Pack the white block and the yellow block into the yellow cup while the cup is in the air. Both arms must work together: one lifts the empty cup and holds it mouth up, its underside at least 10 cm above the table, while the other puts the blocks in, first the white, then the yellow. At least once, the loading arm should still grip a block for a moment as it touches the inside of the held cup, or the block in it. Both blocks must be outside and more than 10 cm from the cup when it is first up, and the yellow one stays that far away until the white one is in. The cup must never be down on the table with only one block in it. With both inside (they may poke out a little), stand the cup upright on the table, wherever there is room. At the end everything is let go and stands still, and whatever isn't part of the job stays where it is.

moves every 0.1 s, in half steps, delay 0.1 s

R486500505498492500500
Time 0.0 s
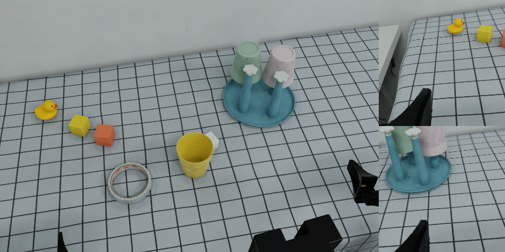C553 R581638334488535593599510509100 L435639297477531592597516519100

R473500510499486498500
R452500519497476497500
R438498528497468495500
R426496531499466494500
R422494534501466494500
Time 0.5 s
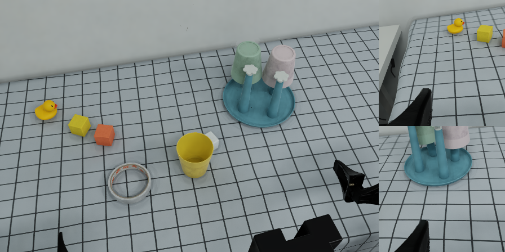C553 R574640336476539589597509522100 L435639297477531592597516519100

R420496534501468494500
R420494534503470497500
R418492533505472497500
R417492535505474497500
R420494534505476497500
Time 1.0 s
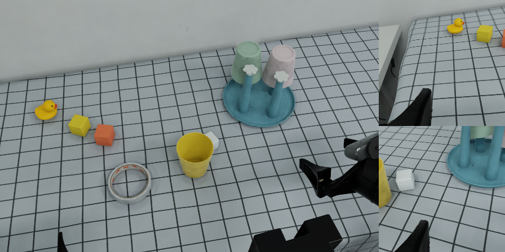C553 R558642341457544579589507544100 L435639297477531592597516519100

R418496531503476497500
R417500527503476497500
R414502522503476497500
R413506518502476499500
R414508514502476499500
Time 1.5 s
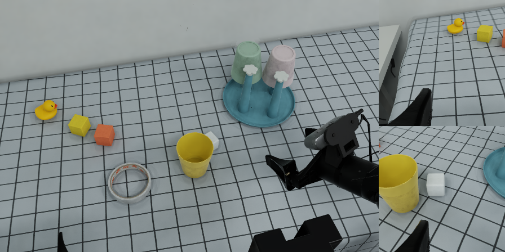C553 R542644346447547571581504558100 L435639297477531592597516519100

R413510509503476497500
R414510506505478497500
R439504506504484499500
R448506504504486499500
R452506503504488499500
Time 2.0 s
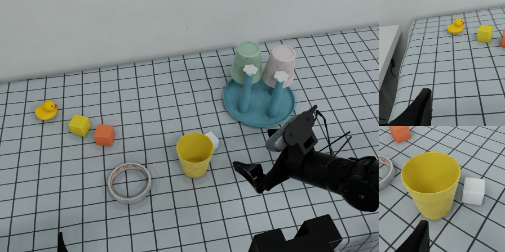C553 R528648347439549562572502569100 L435639297477531592597516519100

R451506500504488499500
R459504500504490499500
R465502500504492499500
R471502501504492499500
R473502502504494501500
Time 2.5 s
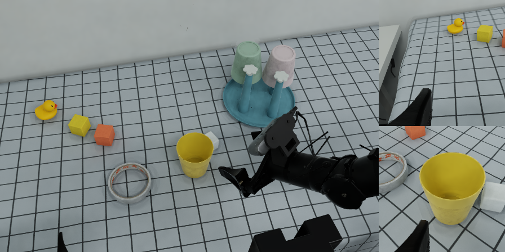C553 R521650346436550558568501574100 L435639297477531592597516519100

R475500502504494501500
R475500500504494501500
R475500500504494499500
R479498501504494501500
R484496504
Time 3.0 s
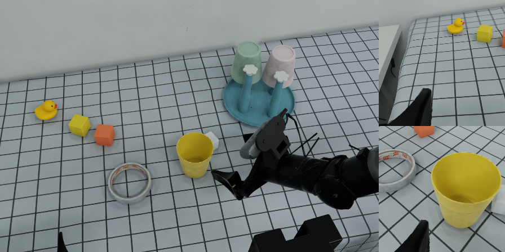C553 R517651345435551556565500576100 L435639297477531592597516519100

R489496503
R491496504
R491494504
R491494504
R493496504
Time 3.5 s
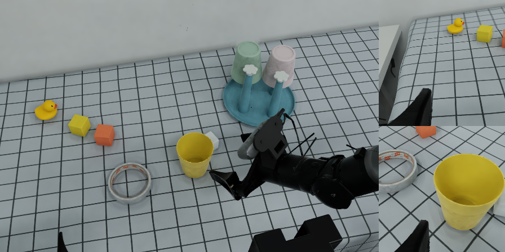C553 R516651345434551556564500576100 L435639297477531592597516519100

R495498503
hold
hold
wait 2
R484512504501498502500 L505498505496502493500
R469524511505498505500 L510496511493504486500
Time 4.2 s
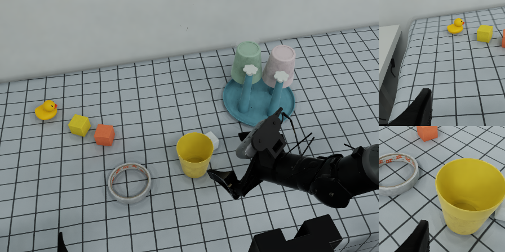C553 R515651345433550556564499577100 L435639297477531592597515519100

R452532519508496510500 L517492525485504476494
R444534525509496513500 L524484537483506469494
R441534531509498513500 L530478555480504464494
R440532535507498512500 L534478570479504460500
R444528534508500510500 L536480579479502462491
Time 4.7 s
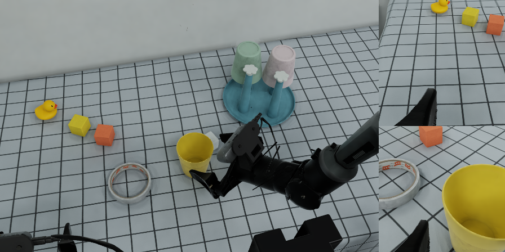C553 R506659350430543557562499578100 L439640302487549586599501515092

R451526533506500510500 L537484583480500466492
R470514519504500507494 L539488586481498470500
R487506509501500504494 L539492586480496472500
R498498501500500502488 L539496584481496477494
R502498499500500500488 L541498582482496479494
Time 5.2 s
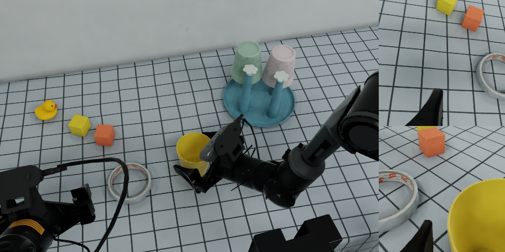C553 R498664355427538557562499579092 L447638317499565576597481517083

R502498499500500500488 L544504579480498481495
R504496499500500500488 L545506577480496483500
R505496497500500500488 L548512574477498486500
R505496497500500500488 L552512573479494485500
R506474493500500500488 L553514569479494486494
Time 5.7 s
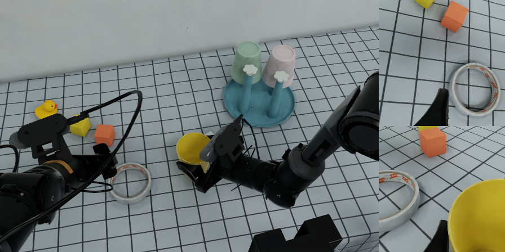C553 R498663355427538557562499579073 L456640333506575565594473523077

R509452490500498500494 L554516567478494488494
R515438471503494497494 L553516560478496490494
R522436452504490493494 L552518556479496493500
R522454452502490492504 L541514541485496494500
R526462445504488491500 L545518542483496494500
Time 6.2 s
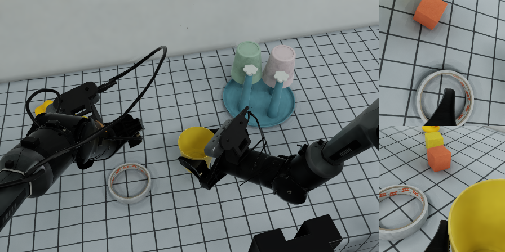C553 R499653351425536556559499580072 L466643346510584554591470530068

R530466437505486489500 L552520548481496493500
R532462428507482487500 L562524550479494495494
R535462424507482487500 L566526549479492495494
R535458426507482487500 L568526543479492495494
R535454426507482489500 L566528541478492497500
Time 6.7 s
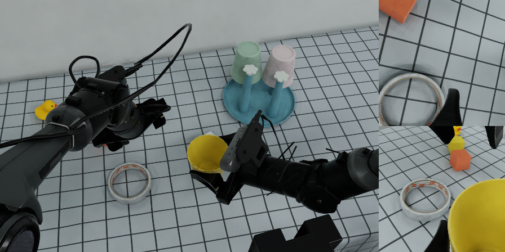C553 R504644338421538549550492586072 L477647355511590543588471537062

R527468447504488491500 L547520526484494498500
R524468461504492493500 L550524523484494500500
R523462465502494492500 L557526527482494500500
R519472474501496494500 L569532527479492501494
R514488485 L573536522477492501494
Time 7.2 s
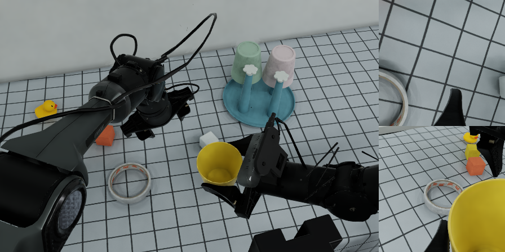C553 R508635328419539544542487590072 L488652362511594532586475545059

R507498496 L551526511483494502495
R505498497 L544524505485494502500
R505498497 L540522504487494503500
R505498497 L542520504487494501500
R505500497 L535518500489496501500
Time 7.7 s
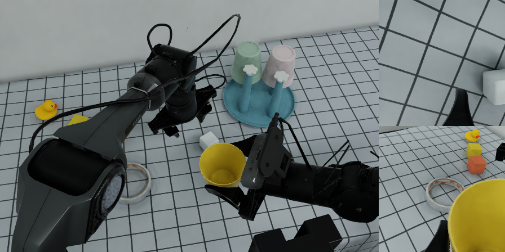C553 R509634327419540543541486590072 L499658365509597522584481551052

R502500499 L527516498491496502500
L523514498493496502500
L523512498493496502500
L521510497493498502500
L519510497493498502500
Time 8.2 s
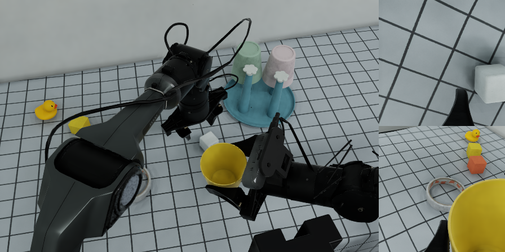C553 R509634327419540543541486590072 L504661366508598517583484554052

L517510496495498503500
L517510496495498503500
L513506497
L507504498
hold
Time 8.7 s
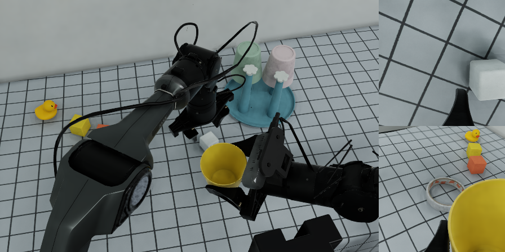C553 R509634327419540543541486590072 L507663365507599514582486555052

hold
hold
L512512503
L521522507498498500500
L521540507496498501500
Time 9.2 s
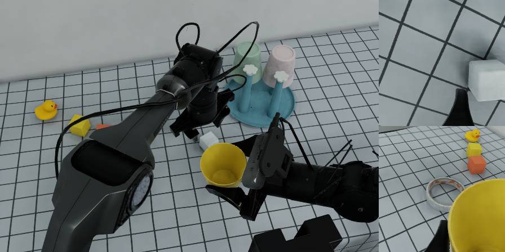C553 R509634327419540543541486590072 L508663366507599514582487555052

L516554504493498502500
L510556502493498502500
L506550501
L504530501498500501494
L504510501500500500494
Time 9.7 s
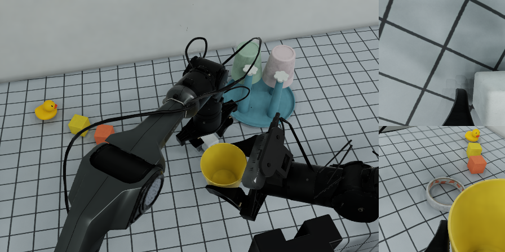C553 R509634327419540543541486590072 L510674366504599510582491557051

L503498503502500499488
L503494503502500499488
L503490503502500499488
L503490503502500499488
L503488503502500499488
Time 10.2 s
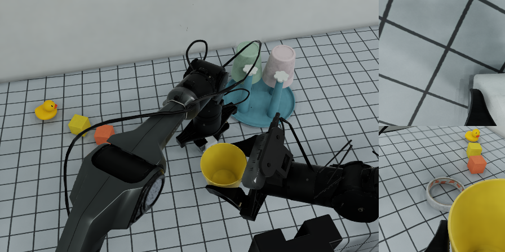C553 R509634327419540543541486590072 L510675366504599509582491557031

L503488503502500499488
L504468501505500497488
L502446499505498495494
L503412486508492492494
L502390474507488487494
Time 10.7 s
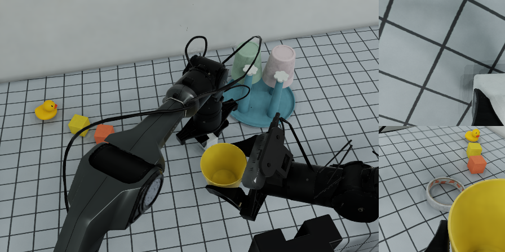C553 R509634327419540543541486590072 L510670366505599512581489557027

L503378455506480483504
L503376445503474480500
L505376437504470476500
L506378435502468476500
L506378434504468474500
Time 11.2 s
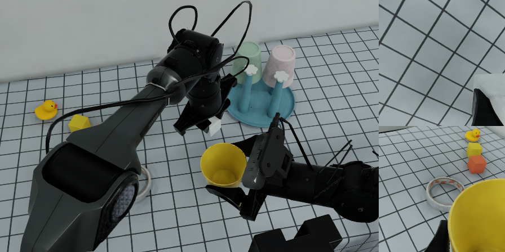C553 R509634327419540543541486590072 L510646359514597519570477568027

L506378434505468472500
L506396427502472476500
L505414423501474480500
L504442418498478485500
L502462418495482488500
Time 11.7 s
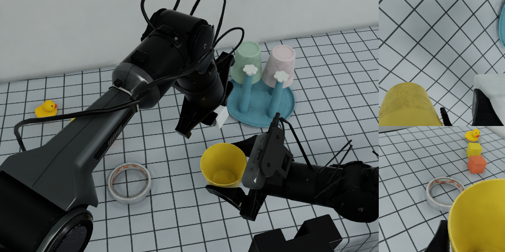C553 R509634327419540543541486590072 L511623345524594526550465579027

L501480445496488493500
L501488453497492497500
L500494457497494497500
L499496454496494499500
L497496462
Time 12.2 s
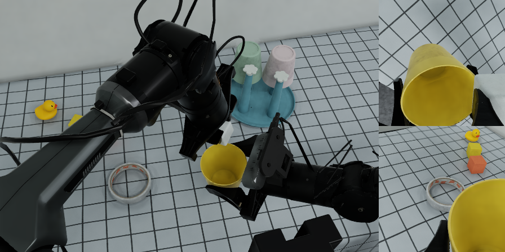C553 R509634327419540543541486590072 L512619334525594525542466584027

L497496468
L498498473
L498498477
L499498479
L498498481
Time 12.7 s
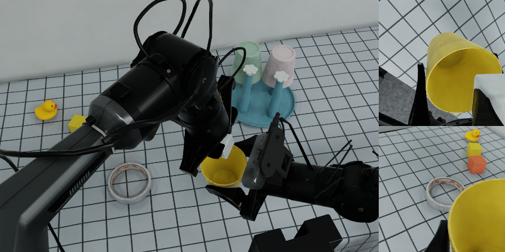C553 R509634327419540543541486590072 L511618328524594524541468585027

L500498482
L501498486
L502498492
hold
hold
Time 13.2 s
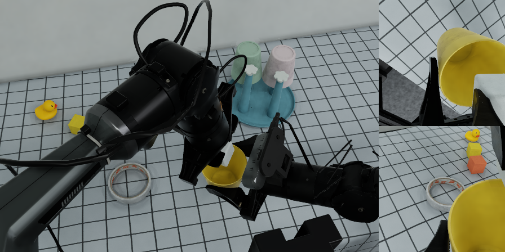C553 R509634327419540543541486590072 L511618325524594524541468585027

hold
hold
hold
hold
hold
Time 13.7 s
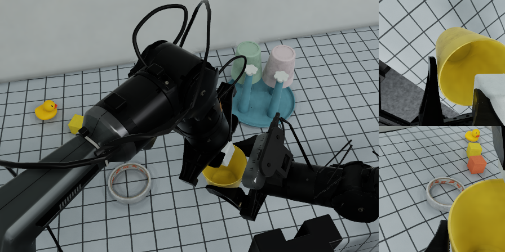C553 R509634327419540543541486590072 L511618325525594525541467585027

hold
L503516503495498503500
L507534504492498506500
L511552505487498509500
L513562507487498511500
L511548507489498510500
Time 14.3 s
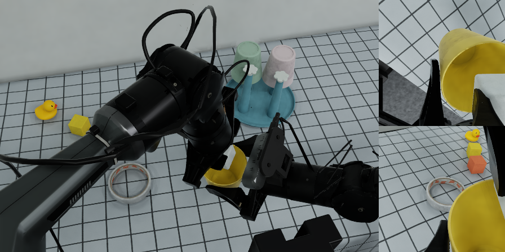C553 R509634327419540543541486590072 L512622325522595522541471587027

L507544506490500508500
L505540505490500508500
L505538505492500508500
L503530505492500506500
L503524505495500505500
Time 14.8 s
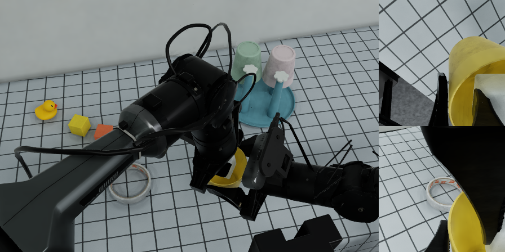C553 R509634327419540543541486590072 L513630326517597516542478588027

L503522505495500505500
L503522505495500503500
L505524505495500505500
L505524505495500503500
L503520505
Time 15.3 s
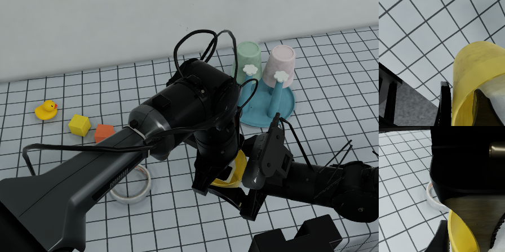C553 R509634327419540543541486590072 L514634326515598513542482589026

L503512505
L501508502
L501508502
L500510502
L500508502
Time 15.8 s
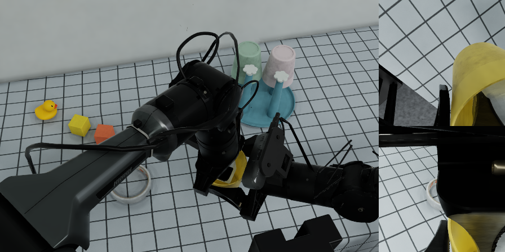C553 R509634327419540543541486590072 L514635326514598513542482589026

L500506502
hold
hold
hold
hold
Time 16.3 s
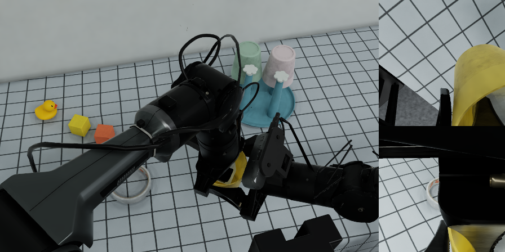C553 R509634327419540543541486590072 L514636326514598512542483589026

hold
L502498500500500502514
L502498500500500502512
L499496498500500502506
L496494499
L494474499505500497500
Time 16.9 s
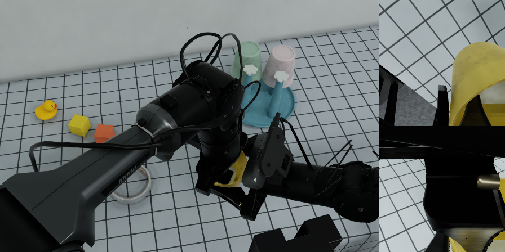C553 R509634327419540543542486590072 L515636326514598512542483589038

L491454496510500492500
L485422494516500485500
L479400493521500481500
L457422508517500488500
L441454521512498495500
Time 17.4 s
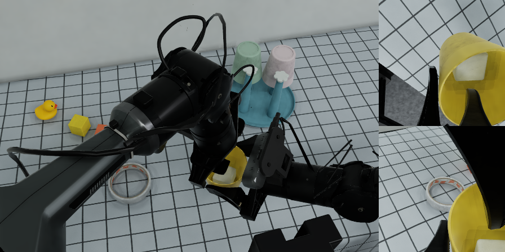C553 R509634327419540543542486590072 L513624327521595521540471587038

L432488535
L429506538499498504500
L431516539
L433522537497500505500
L435530538494500507500
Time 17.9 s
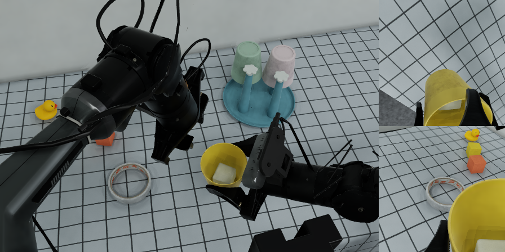C553 R509634327419540543542486590072 L499620335522594526537467587038

L437538538492500508500
L438542536492498508509
L439542537494498507509
L441540539496498507500
L442540541497498505500
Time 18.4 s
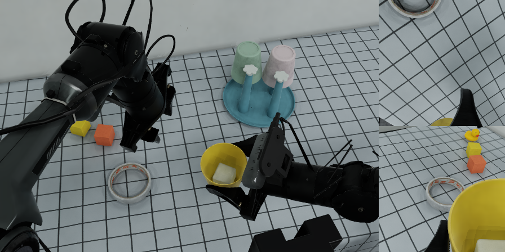C553 R509634327419540543542486590072 L486628343516596522537473589046

L444540544497498505500
L443538546499498506500
L443536546
L443536548501498504500
L443536548501498506500
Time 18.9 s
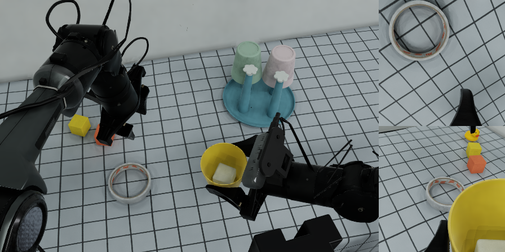C553 R509634327419540543542486590072 L473637351512598519536478591046

L445536548501498506500
L443536548501498506500
L440536549501498506500
L439536549501498506509
L437538548500498508509
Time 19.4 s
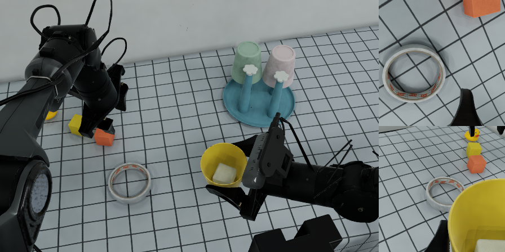C553 R509634327419540543542486590072 L462645360509598517534481592048

L437538548500498508500
L437536546500498508500
L437536546500498508500
L438536542500498508500
L456524528501498506500
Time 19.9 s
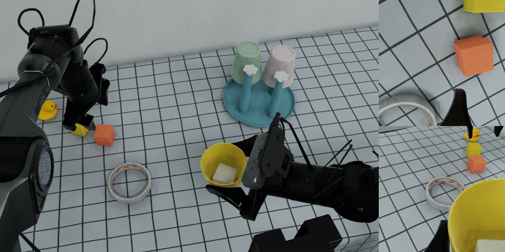C553 R509634327419540543542486590072 L450654370505599516532483593055

L462520521499500506500
L466518522499500506500
L466516522499500506500
L469516515
L473512510
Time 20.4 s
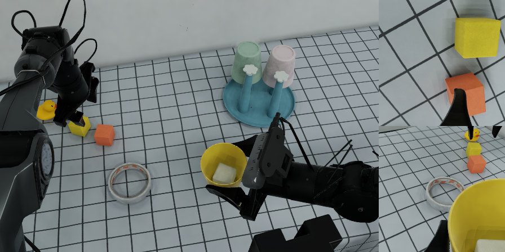C553 R509634327419540543542486590072 L443659376502599517531484594055

L477510509497500503500
L480508507
L482506506
L483506504497500505500
L482506506
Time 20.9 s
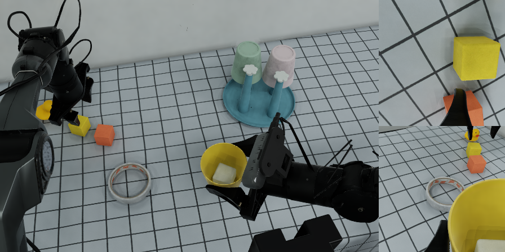C553 R509634327419540543542486590072 L439661379501599516530485594055

L484504504
L487502501
L492500498
L495498497
L495498497
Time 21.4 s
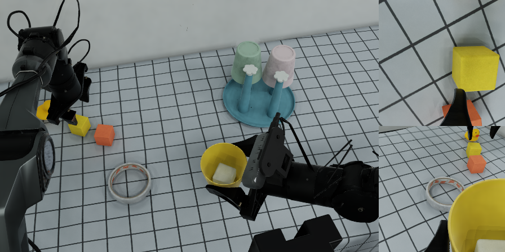C553 R509634327419540543542486590072 L438662380499599515530486594055

L495498497
L495498497
L497498497
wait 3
L498520501498500500500
L495544503496500499500
L493564504492500500500
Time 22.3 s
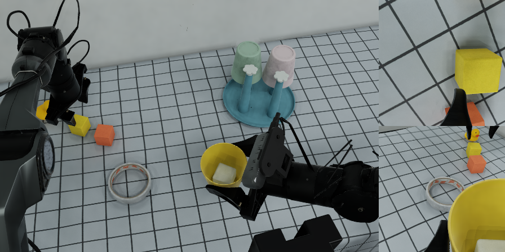C553 R509634327419540543542486590072 L437663379499599514531487594055

L490576506492500500500
L494552507496500499494
L496524507500500500494
L498502510504500501488
L500494510504500499488
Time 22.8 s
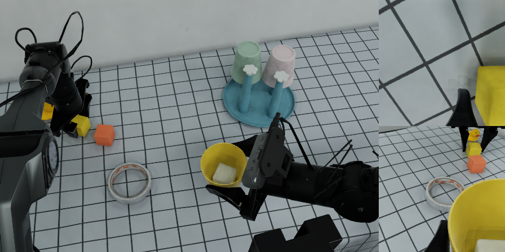C553 R509634327419540543542486590072 L436674378499600507531493595047

L500494510504500499488
L500492508504500501488
L501494506502500500488
L501496504502500499488
L501472504506500499488
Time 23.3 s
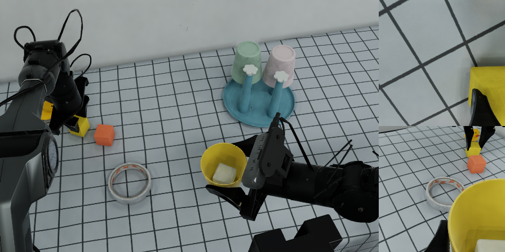C553 R509634327419540543542486590072 L435673379499600509531492595029

L501452502508500500494
L515418491511500499494
L528394480513502497494
L546404464510504494504
L562424458506504491500
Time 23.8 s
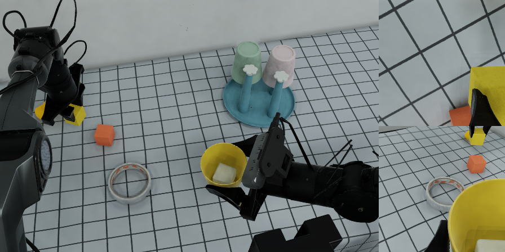C553 R509634327419540543542486590072 L436660378498599515532486594029

L573446454502504490500
L577456455501504488500
L575456455501504488500
L573454456503504488500
L571454456503504488500
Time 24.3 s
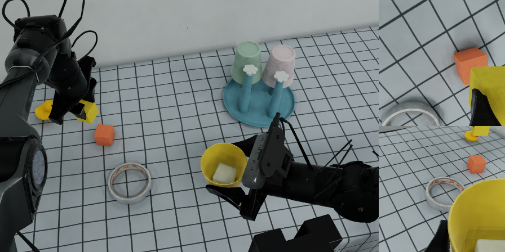C553 R509634327419540543542486590072 L448647369504598517535483592029

L573454456503504488500
L573454456505504489500
L573454454505504489500
L571454454505502489500
L571454454505502487500
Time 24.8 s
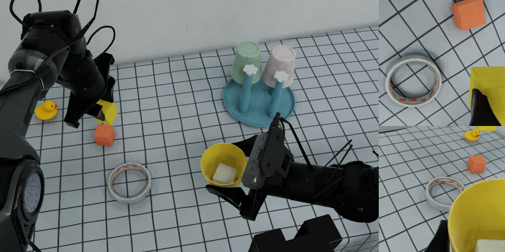C553 R509634327419540543542486590072 L460637360510598520538478590029

L571456454505502487500
L571456454505504487500
L573456454505504489500
L574458452505504489500
L574462450505502489500
